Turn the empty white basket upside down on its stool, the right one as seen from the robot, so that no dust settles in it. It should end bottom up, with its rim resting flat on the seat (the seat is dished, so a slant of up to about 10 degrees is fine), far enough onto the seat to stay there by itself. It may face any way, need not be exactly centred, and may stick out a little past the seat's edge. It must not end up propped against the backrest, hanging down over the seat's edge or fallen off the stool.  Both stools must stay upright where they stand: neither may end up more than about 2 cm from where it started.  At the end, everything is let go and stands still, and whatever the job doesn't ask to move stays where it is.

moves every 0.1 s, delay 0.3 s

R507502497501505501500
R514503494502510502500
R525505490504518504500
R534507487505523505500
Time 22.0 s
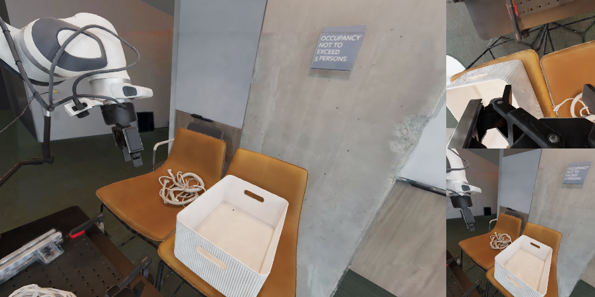C520 R446563360525596492436523573087e368460270

R541507487506526506500
R544507488506528506500
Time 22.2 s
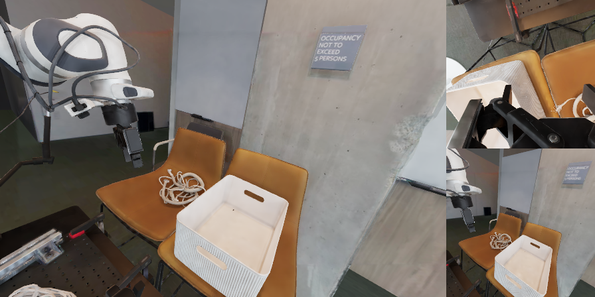C520 R447564358525597491439523576087e368459270

R546508490506528507500
R548508490506528507500
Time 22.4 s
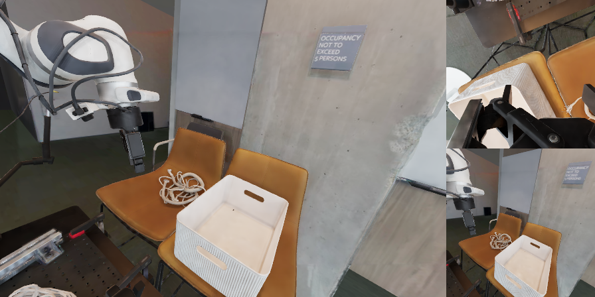C520 R451565355522597490447520583087e369459271

R549509490507528507500
R550510490507528506500
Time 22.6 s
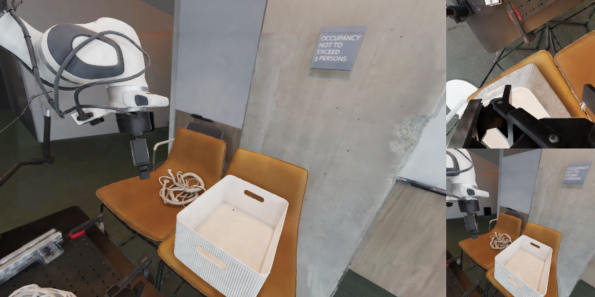C520 R457566352518598490458517589087e371458274

R538507495505521505500
R538507495504520505500
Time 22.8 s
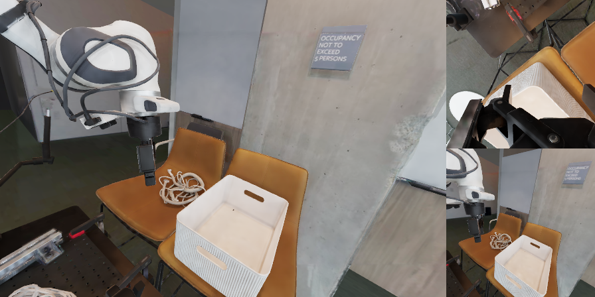C520 R463568349514599491470513594087e375457277

R539508495505521505500
R533506496504518504500
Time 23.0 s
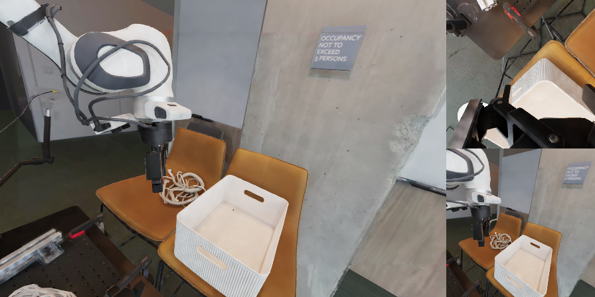C520 R470569347510599492482510598087e379457280

R538508493505520504500
R541511492505521504500
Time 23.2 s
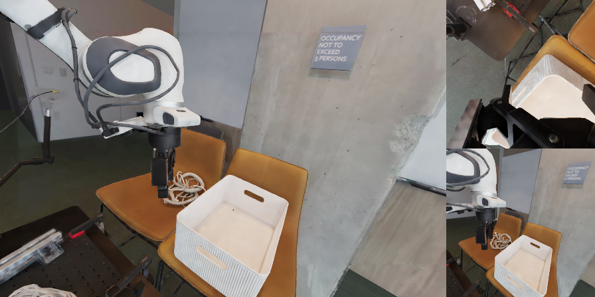C520 R474571345508599493491508599087e383456282

R536509494504518504500
R539512492504519504500
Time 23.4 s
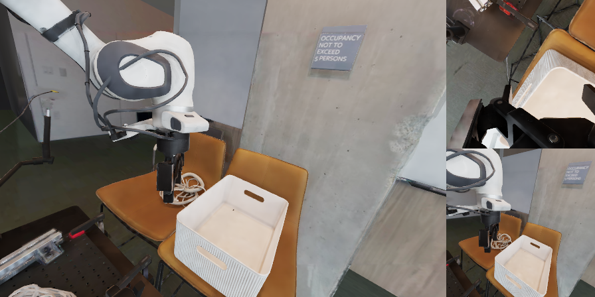C520 R478572343505600494499506600087e386456284

R542515492505521504500
R538513494504519504500
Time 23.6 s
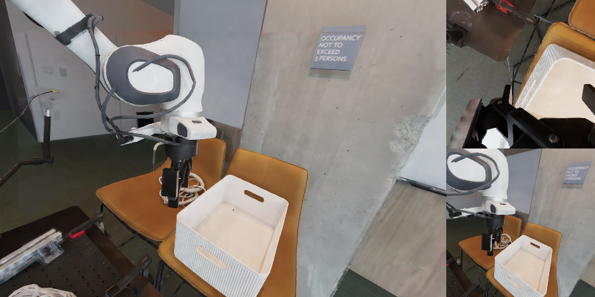C520 R483573341503600496509504600087e390456285

R540519493504519504500
R541523493504519504500
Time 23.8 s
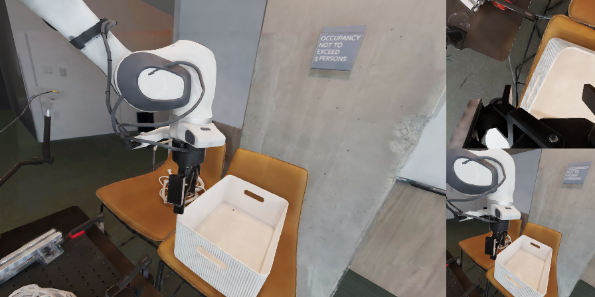C520 R487575339501600497517503599087e394457287

R540524493504519504500
R537532493504516503500
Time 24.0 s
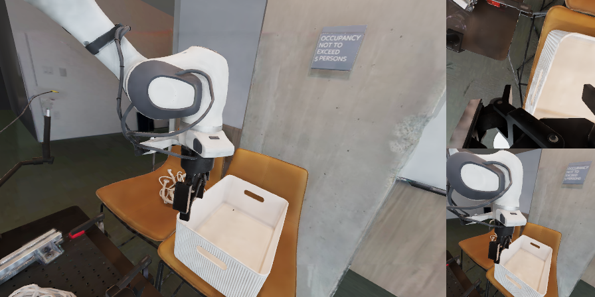C520 R492578337499600499526502597087e398457288

R534537495503513503500
R530540497503510502500
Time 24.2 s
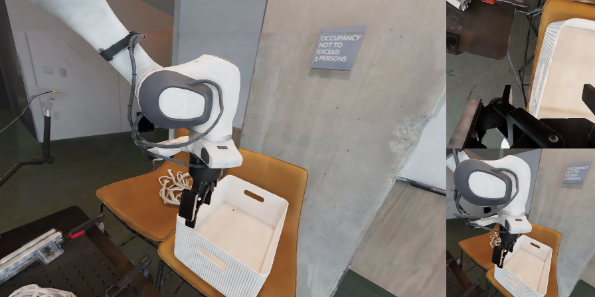C520 R496581336497600501534500594087e403458290

R525532499502508502500
R519529501502506501500
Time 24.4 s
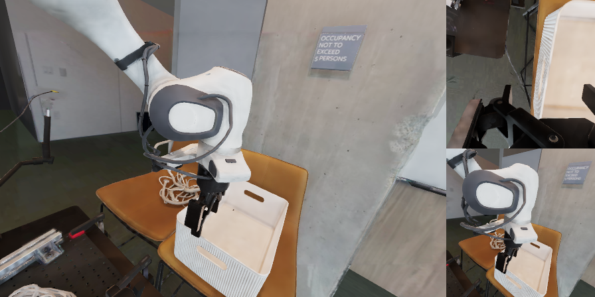C520 R501585334496600502541500591087e408460292

R514524503501504500500
R511521503
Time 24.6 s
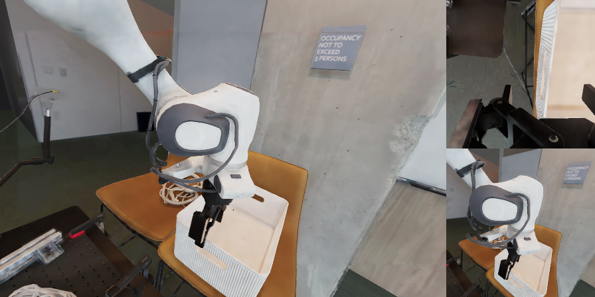C520 R504591333495600503545499590087e413461294

R509518503
R508515503
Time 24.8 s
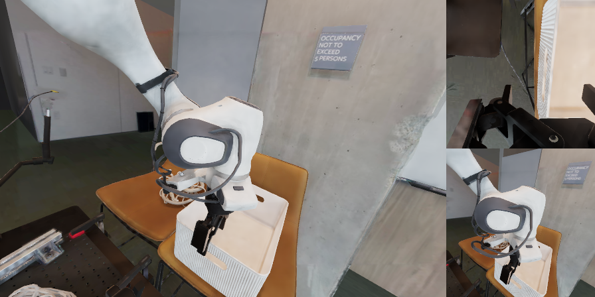C520 R505596333494600504546499589087e417463296

R508512504
R507510504
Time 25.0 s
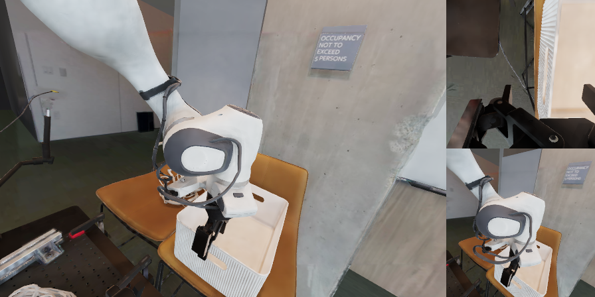C520 R506600332494600503547500588087e419464297

R507509504
R507509504
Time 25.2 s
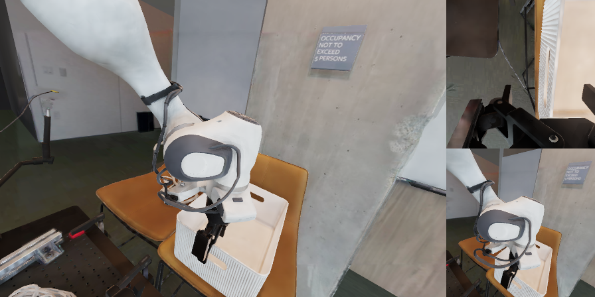C520 R506602332494600503547500588087e421465297

R507509504
R506507504
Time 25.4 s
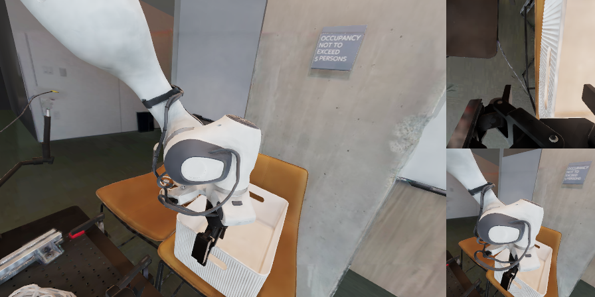C520 R506604332494600503547500588087e422466298

R506504504
R506501504
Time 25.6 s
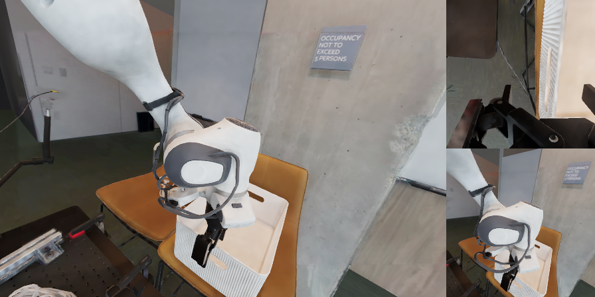C520 R506605332494600503547500588087e423466298

R506499505
R506499505
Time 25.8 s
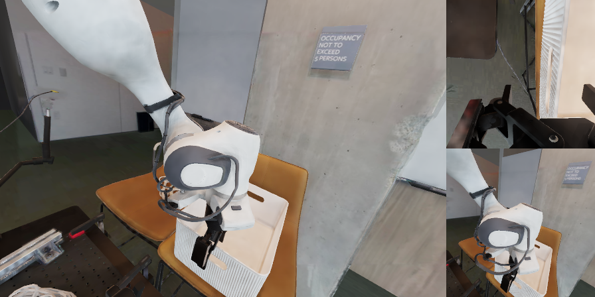C520 R506606332494600503547500588087e423466298

R506499504
R504500503
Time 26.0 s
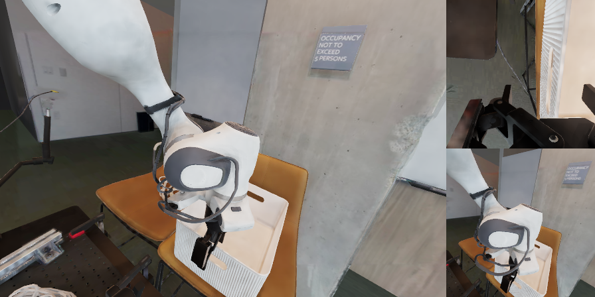C520 R506607332494600503548500588087e424467299

R502501501
hold
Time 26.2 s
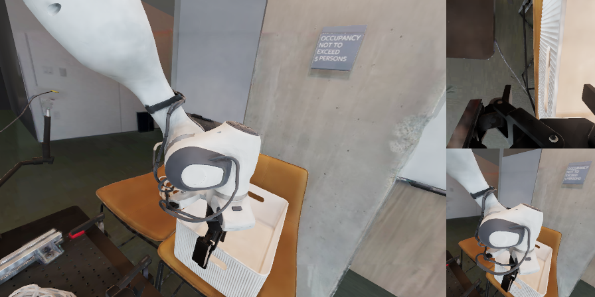C520 R507606333495600504548499588087e424467299

hold
hold
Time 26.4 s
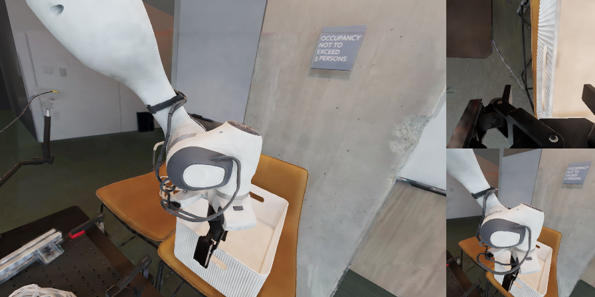C520 R508606333495600504549499587087e424467299

hold
hold
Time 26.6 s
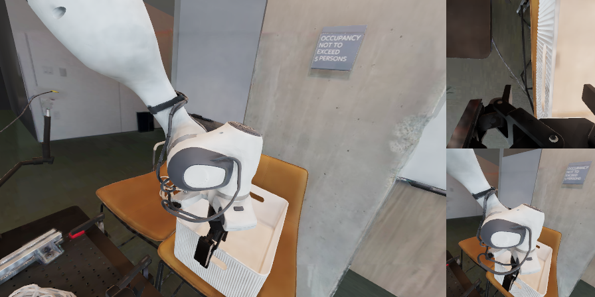C520 R508607333495600504549499587087e424467299

R500499500501500500460
R500500500501500500460
R501500500500500500460
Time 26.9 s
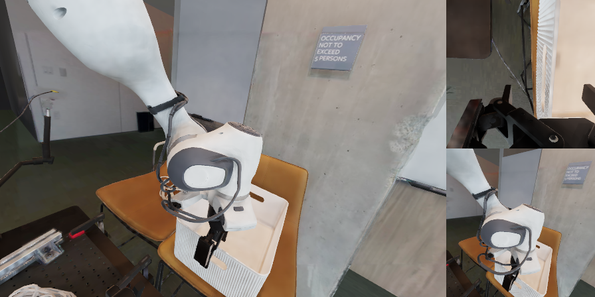C520 R508607334495600504549499587087e425467299

R501500500500500500460
R501500500500501500460
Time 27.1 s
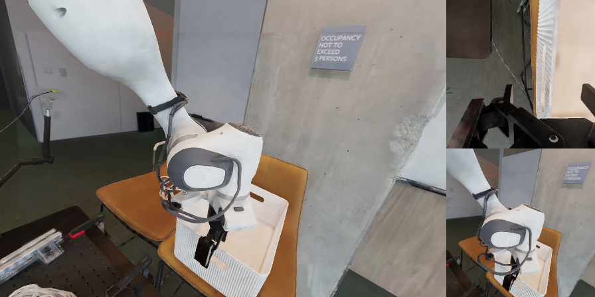C520 R508607334495600505548498587080e425467299

R501500500500501500460
R500501500500501500460
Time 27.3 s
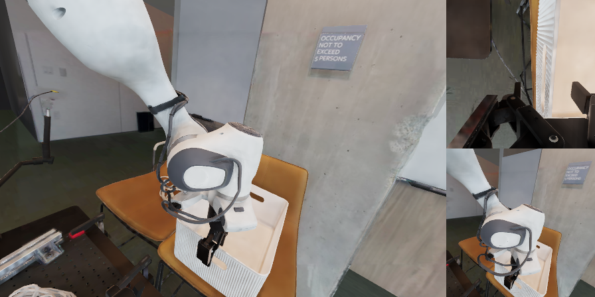C520 R508607334494600505548498587061e425467299

R500501500500501500463
R500501501500500500473
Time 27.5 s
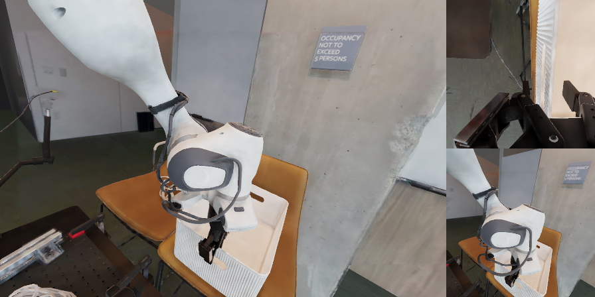C520 R508607334495600505549498587042e425467299

R500501501500500500483
R500484500500500500492
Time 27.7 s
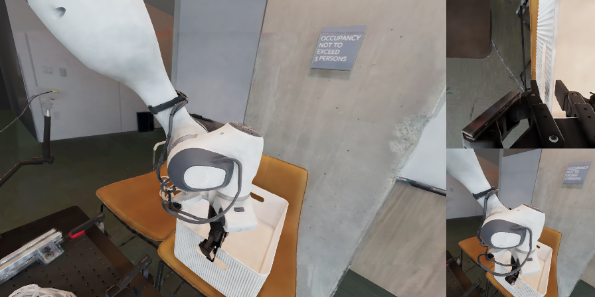C520 R508607333495600505549498587022e425467299

R500468500500500500495
R500444500498498500495
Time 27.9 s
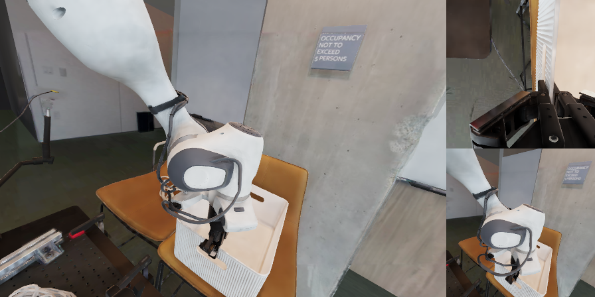C520 R508607334495600505549498587007e425467299

R499422500497495501495
R498407498493490502495
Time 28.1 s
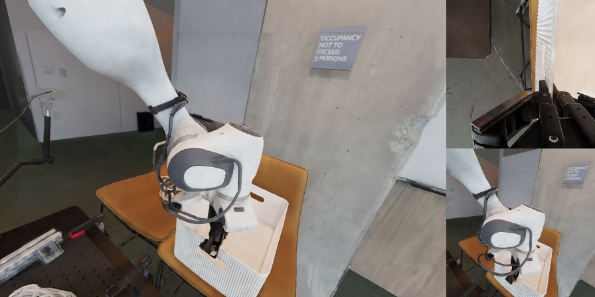C520 R508606334495600505549498587005e424467299

R497425497493491501495
R499423498491488501495
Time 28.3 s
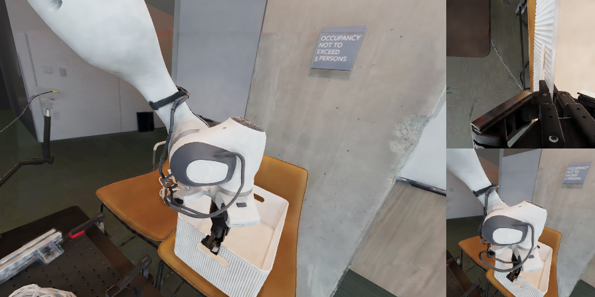C520 R509602334494600505548498588005e423466298

R500430498488485502495
R502430498484481504495
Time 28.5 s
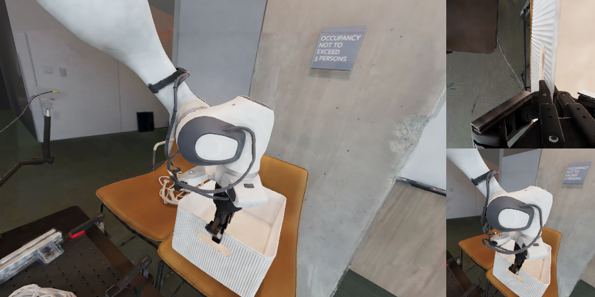C520 R509591334492600502544501590005e419464296

R506431500482479503495
R509433502481479503495
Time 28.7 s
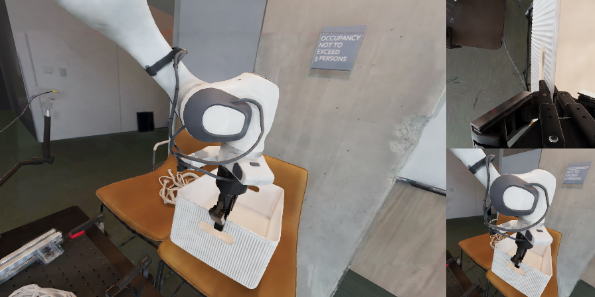C520 R509582334491600498539505592005e415462295

R512437503480479502495
R515441503480479501495
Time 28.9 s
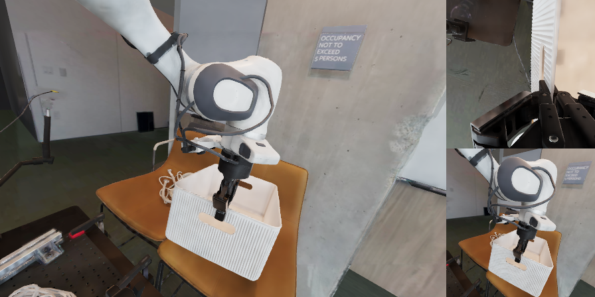C520 R508574334489599490530513594005e414462295

R518445504479478500495
R519447504479478500495
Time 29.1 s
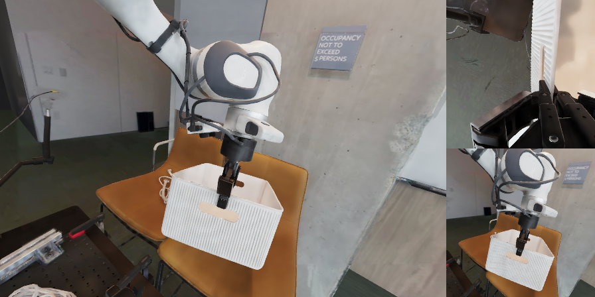C520 R508568334488598483522519595005e414462296

R520448505479479499495
R521449506479479498495
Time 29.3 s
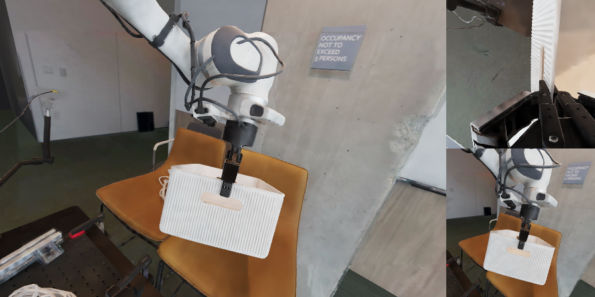C520 R509559336490595470509530595005e415463299

R522450508479479497495
R522451508479479496495
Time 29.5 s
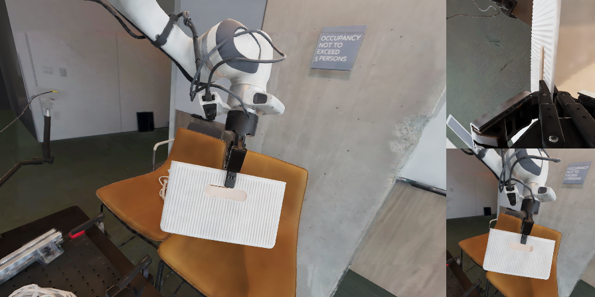C520 R511554337494592461499539592005e416464301

R522453509479479495495
R522455510478480494495
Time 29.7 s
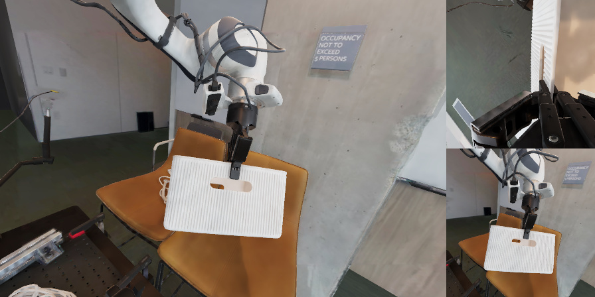C520 R514549338499588452489548587005e418465304

R523457510478480493495
R523458511478480492495
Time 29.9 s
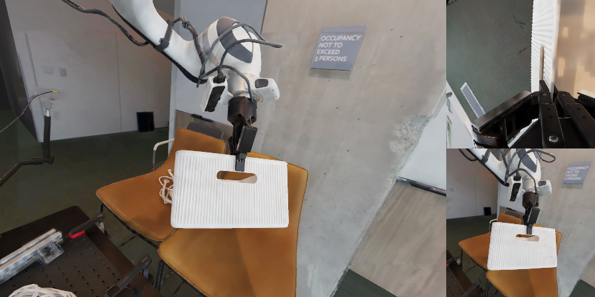C520 R516545340506583445481555581005e418466306

R524460512479480490495
R524461513479480489495
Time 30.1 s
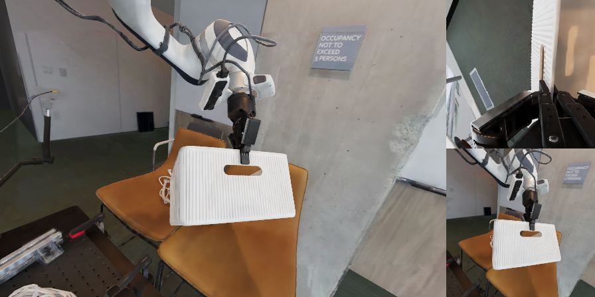C520 R519541342514577438474563573005e419467309

R524463515479480488495
R525466516480480487495
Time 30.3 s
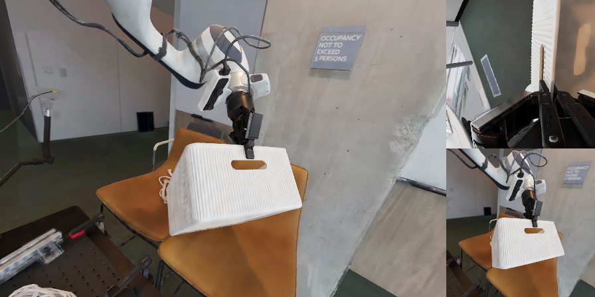C520 R522539344523571433469570564005e419468311

R526470518480479486495
R526473519481478485495
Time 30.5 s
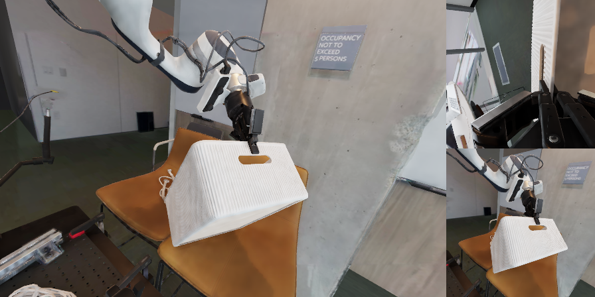C520 R525536347532564430466577554005e419469313

R526476520481478484495
R526477521482478483495
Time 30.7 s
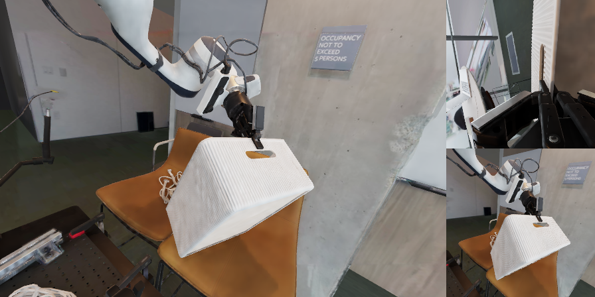C520 R528534350542555428465583544005e419469315

R525480523483478482495
R526481525485478481495
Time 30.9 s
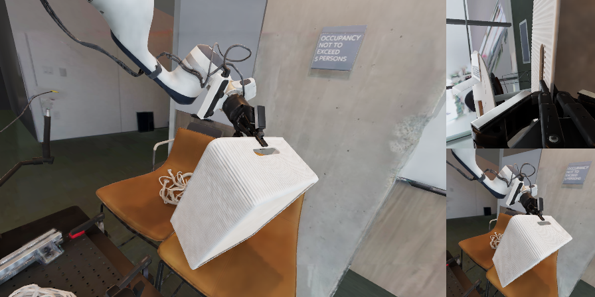C520 R532533353552547429466588533005e419470316

R526485527486478480495
R526487529486478479495
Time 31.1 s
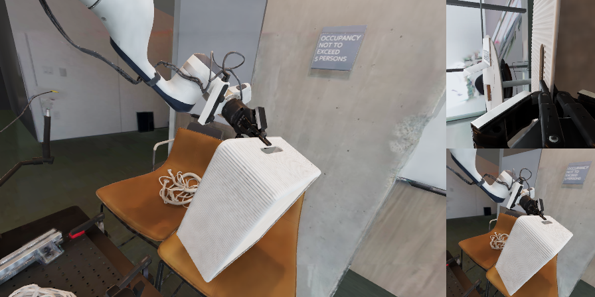C520 R536533356562538431468592522005e419471317

R525494529488479479495
R524501530489480479495
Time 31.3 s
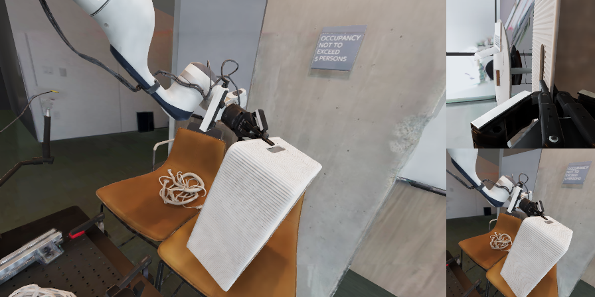C520 R539534360571529436472595513005e419471318

R518505523492485483495
R513506517494490486495
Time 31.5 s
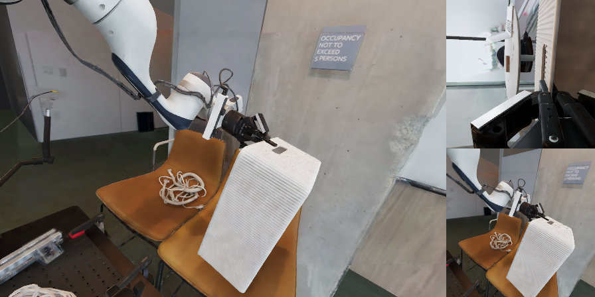C520 R543536364579520442479598505005e420472319

R507502512496494489495
R504496509497495491495
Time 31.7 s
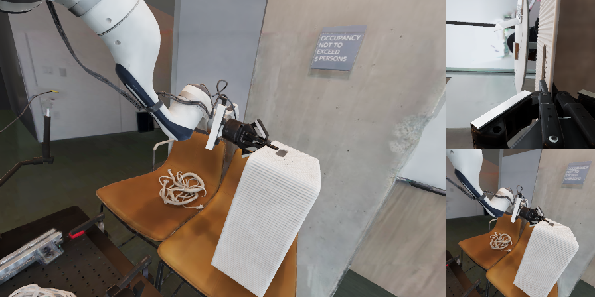C520 R546540368585512448485599499005e422475321

R503485508498496491495
R503490505498497493495
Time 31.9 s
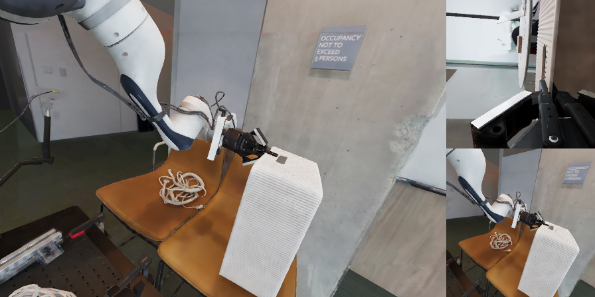C520 R548546369587508451489599496005e424477323

R503494504498497493495
R503497504498498493495
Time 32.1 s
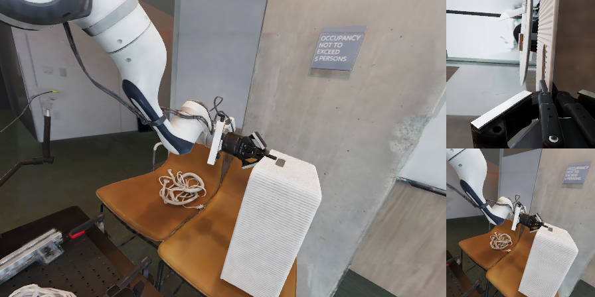C520 R548547370587506452490599495005e424478325

R503497504499498493495
R504499503499498494495
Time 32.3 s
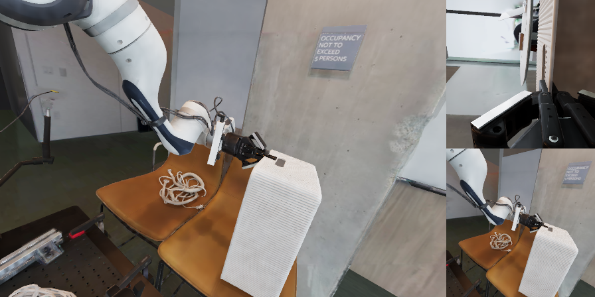C520 R548548370588506452490599495005e424478325

R505501503499498494495
R505504502499498494495
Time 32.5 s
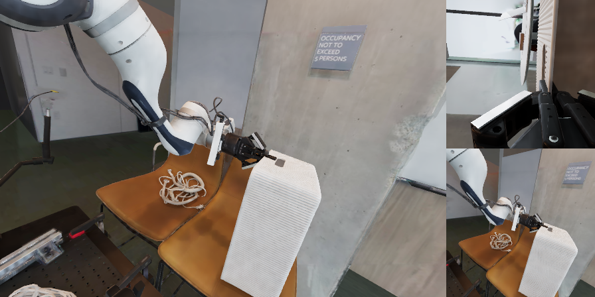C520 R548548371588506452491599495005e424478325

R506507502499498494495
R506508502499498494495
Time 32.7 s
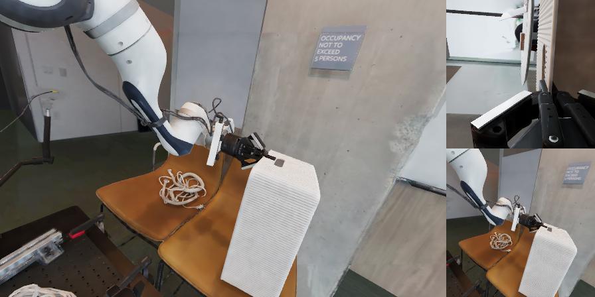C520 R547548371588505452491599495005e424479325

R507508501499498495495
R507507501499498495495
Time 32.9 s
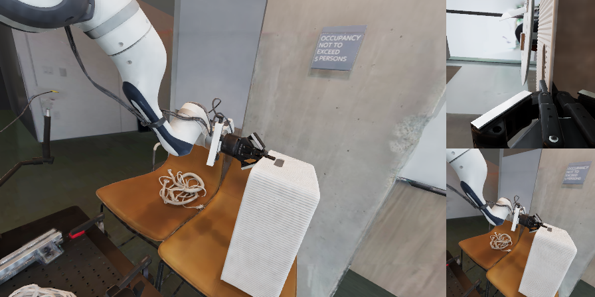C520 R547548371588505452492599495005e424479326

R508507500500498495495
R508507500500498495495
